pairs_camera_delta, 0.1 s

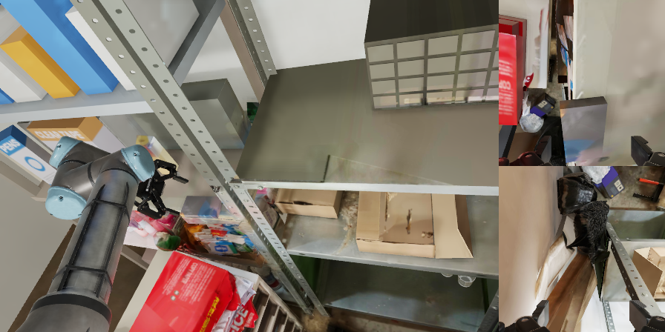R 555 105 337, 41 13 90, -91 0 41, 87. L -179 86 918, 78 38 50, 17 -90 41, 87. Camera 929, -35 -59 -73

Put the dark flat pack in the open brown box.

L: position x=+7 y=+3 z=-6 rotation rx=-1.9 ry=+1.8 rz=+0.1 grip=-1
